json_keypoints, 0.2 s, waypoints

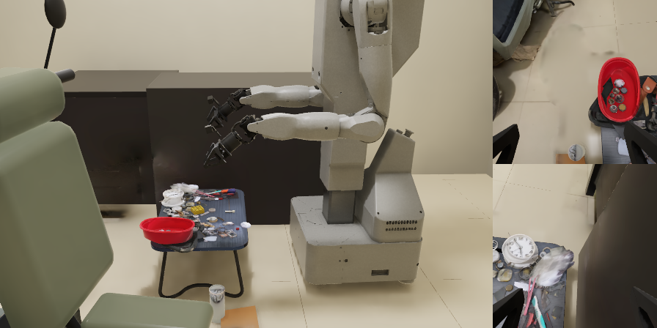R 588 -308 365, 77 -11 -63, 0 -98 18, 89. L 591 294 376, 78 10 -62, 0 -99 -15, 89. Base. Head 0 75. Camera 553 1864 943, -6 -94 -34, -100 7 0
{"right": {"points": [495.5, -294.9, 440.4, 588.0, -254.5, 355.5, 588.1, -362.3, 374.9]}, "left": {"points": [498.0, 281.9, 450.4, 591.3, 240.0, 367.3, 591.0, 347.6, 384.1]}, "base": [0.0, 0.0, 0.000], "head": [0.000, 1.306]}

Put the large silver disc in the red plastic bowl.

{"right": {"points": [495.7, -294.9, 440.6, 588.2, -254.6, 355.7, 588.2, -362.2, 375.1]}, "left": {"points": [497.8, 281.9, 450.1, 591.1, 240.1, 367.0, 590.9, 347.7, 383.8]}, "base": [9.8, 0.0, 0.000]}
